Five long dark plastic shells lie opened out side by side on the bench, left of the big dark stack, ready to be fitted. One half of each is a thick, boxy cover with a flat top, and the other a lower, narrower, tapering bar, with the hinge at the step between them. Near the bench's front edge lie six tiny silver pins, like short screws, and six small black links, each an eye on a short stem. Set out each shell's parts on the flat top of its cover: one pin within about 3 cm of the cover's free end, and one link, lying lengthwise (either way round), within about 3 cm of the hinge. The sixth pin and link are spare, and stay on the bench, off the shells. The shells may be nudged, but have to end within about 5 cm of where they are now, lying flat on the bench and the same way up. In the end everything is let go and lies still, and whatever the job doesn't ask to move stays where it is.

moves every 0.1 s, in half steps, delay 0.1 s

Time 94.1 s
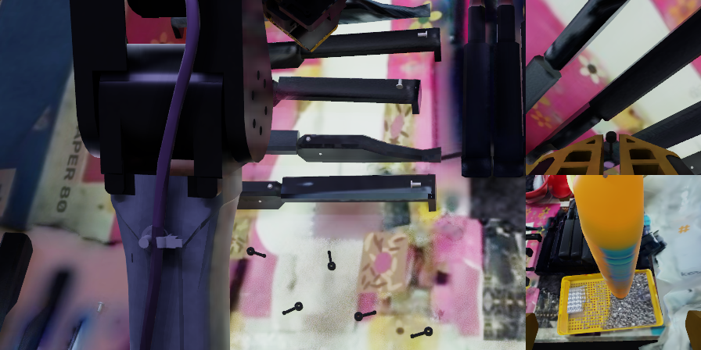C554 R560600320510557582599502486093 L478669405499599515565512425006

L469484552509560508500
L471484544507558509500
L477482529506544507500
L482480530509542504500
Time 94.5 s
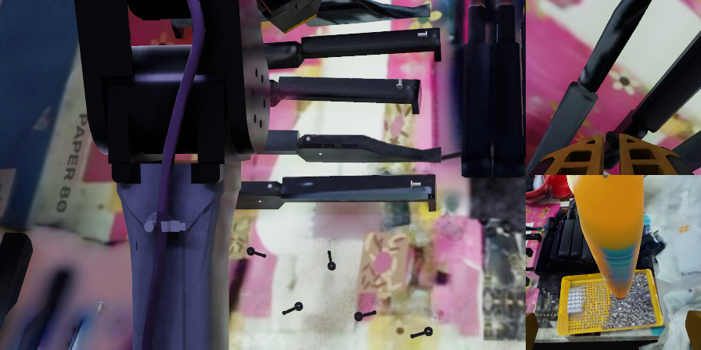C554 R560600320510557582599502486093 L473671413500598518540517410006

L485480527509540504500
L484482532511540501500
L488480530512528499500
L488480530512532499500
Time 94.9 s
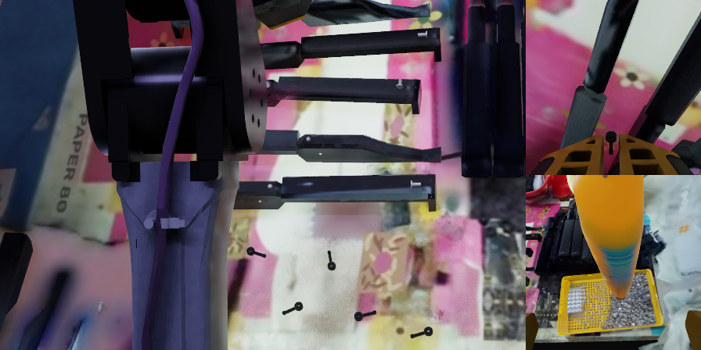C554 R560600320510557582599502486093 L471672414500598518524517405006

L490480532514536498500
L493480535514536498500
L491482536512542499500
L493484535510548499500
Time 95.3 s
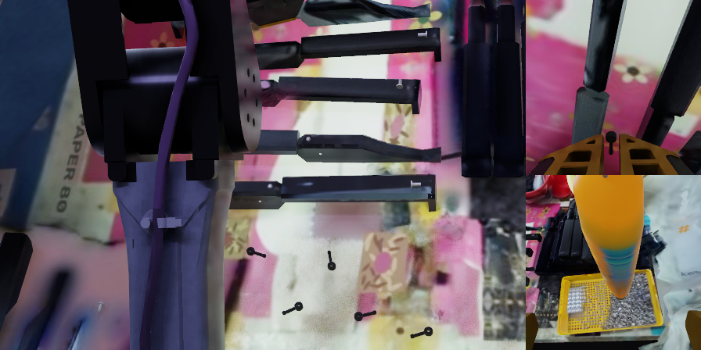C554 R560600320510557582599502486093 L470672415501598519511518402006

L494480529510538499500
L493478521510526497500
L496476514507514496500
L496474514507510496500
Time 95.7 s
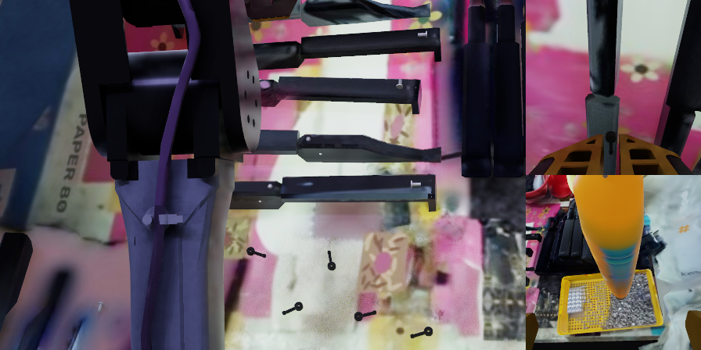C554 R560600320510557582599502486093 L470673418503598520495520402006

L496474514507506496500
L494476514507504496500
L495478512507502496500
L496484507
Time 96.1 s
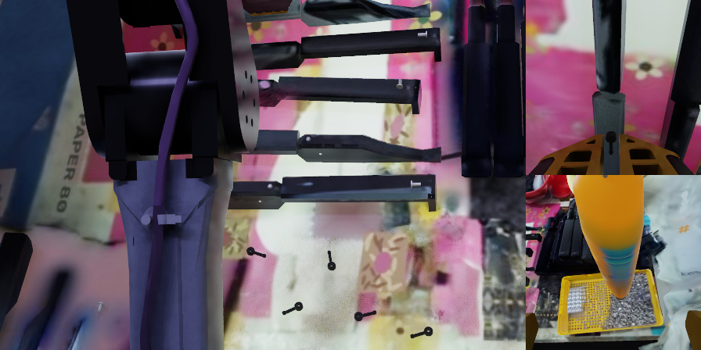C554 R560600320510557582599502486093 L469671419505598522493522403006

L499490504
L503490503
L503490503
L503490503
